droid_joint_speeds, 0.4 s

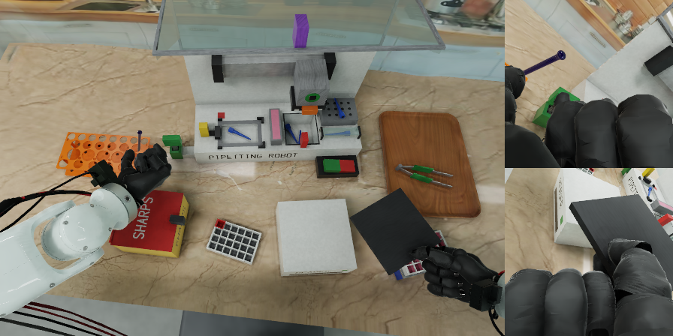R joints -109 12 55 -112 101 6 11, 307 -281 137, 47 88 -5, 2 4 100, 4, tips -18 -123 184, -5 -140 190, -24 -119 108, -11 -113 98, 0 -120 88. L joints 77 -25 -39 -109 157 -13 -6, 476 270 129, 85 49 -20, 44 -86 -26, 37, tips -48 130 201, -38 169 196, -32 128 106, -16 126 95, -5 130 83. Camera 164 13 777, 41 3 -91, 9 -100 1

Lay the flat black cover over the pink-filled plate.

[0.00, 0.17, -0.46, -0.02, 0.26, -0.52, 0.06, 1.00, 0.000, 0.000, 0.000, 0.000, 0.000, 0.000, 0.000, 0.000, 0.000, 0.000, 0.000, 0.000, 0.000, 0.000, 0.000, 0.00, 0.00, 0.00, 0.00, 0.00, 0.00, 0.00, 0.60, 0.000, 0.000, 0.000, 0.000, 0.000, 0.000, 0.000, 0.000, 0.000, 0.000, 0.000, 0.000, 0.000, 0.000, 0.000]
